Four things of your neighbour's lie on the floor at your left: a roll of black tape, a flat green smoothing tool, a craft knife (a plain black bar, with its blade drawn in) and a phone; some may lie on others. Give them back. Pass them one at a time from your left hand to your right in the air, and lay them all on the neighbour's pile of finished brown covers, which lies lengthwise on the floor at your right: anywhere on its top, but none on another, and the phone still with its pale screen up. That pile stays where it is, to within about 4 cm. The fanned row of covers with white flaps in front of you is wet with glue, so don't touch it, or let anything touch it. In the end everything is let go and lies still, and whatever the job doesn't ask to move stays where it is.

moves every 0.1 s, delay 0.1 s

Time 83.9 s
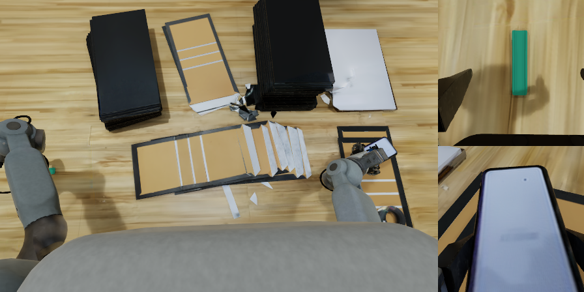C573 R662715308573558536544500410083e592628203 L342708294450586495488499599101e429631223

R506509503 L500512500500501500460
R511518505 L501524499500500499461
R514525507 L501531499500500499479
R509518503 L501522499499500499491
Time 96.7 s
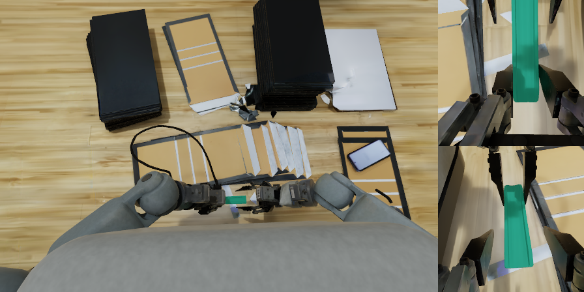C573 R524698264422562498497500600052e628603204 L514701263554584501503500400025e408618203

R495506499
R496506499
R498504499
R501502500
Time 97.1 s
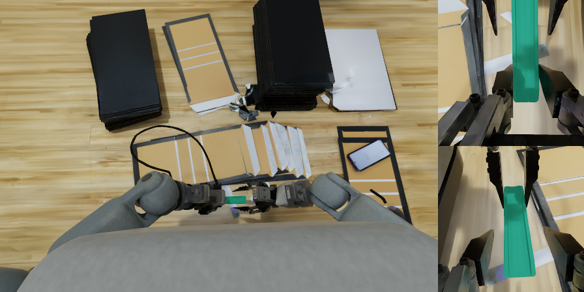C573 R522700264422562498497500600052e627605204 L514701263554584501503500400025e408618203

hold
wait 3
R501501500500500500460
R501500500500500500460
R500500500500500500460
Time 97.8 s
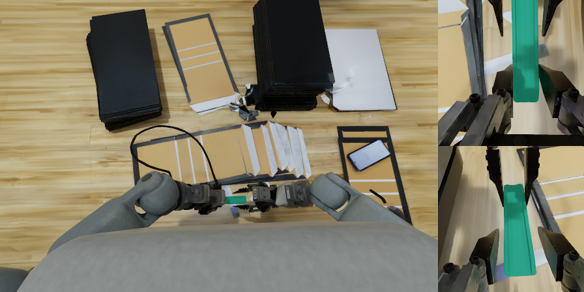C573 R522700264422562498497500600033e627605204 L514701264554584501503500400025e408618203

R500500501500500500476
R500500501500500500476
R500500501500500500476
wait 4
L500500500500500500528
L500500500500500499528
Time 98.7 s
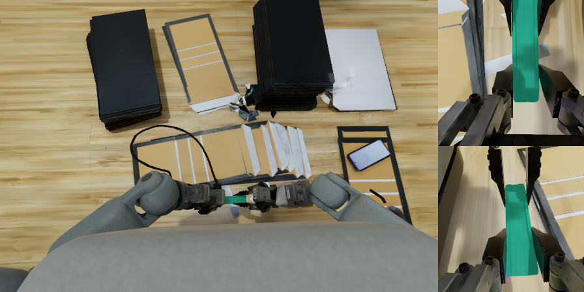C573 R522700264422562498497500600025e627605204 L514701264554584501503500400026e408618203

L500500500500500499524
L498501501501500500508
L499500502
hold
